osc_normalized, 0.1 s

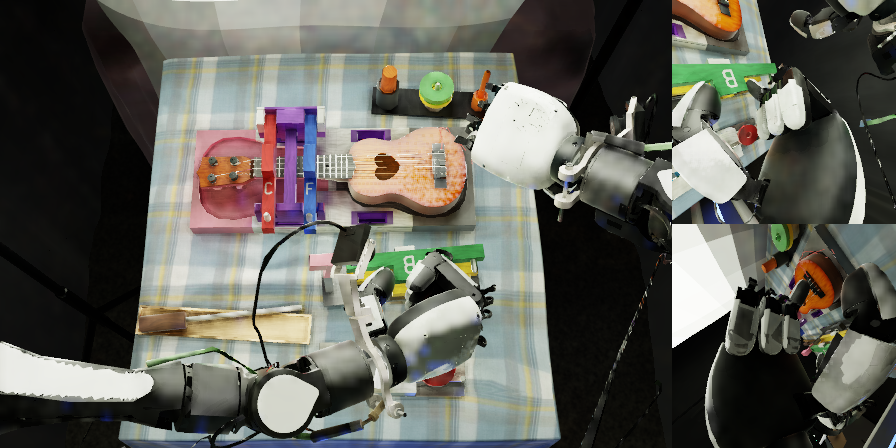R 511 -192 120, 7 9 -99, -59 -80 -12, 40, tips 41 108 71, 45 46 83, 26 79 3, 39 82 -12, 57 74 -22. L 372 -67 98, 60 6 -80, 10 -99 1, 35, tips 23 -103 81, 24 -46 86, 19 -76 14, 35 -76 4, 52 -75 -7. Camera 151 -9 869, 34 3 -94, 1 -100 -3

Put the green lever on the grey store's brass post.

[0.000, 0.000, 0.000, 0.000, 0.000, 0.000, 0.01, 0.000, 0.000, 0.000, 0.000, 0.000, 0.000, 0.000, 0.000, 0.000, 0.000, 0.000, 0.000, 0.000, 0.000, 0.000, 0.000, -0.004, -0.026, 0.000, 0.000, 0.000, 1.00, 0.000, 0.000, 0.000, 0.000, 0.000, 0.000, 0.000, 0.000, 0.000, 0.000, 0.000, 0.000, 0.000, 0.000, 0.000]
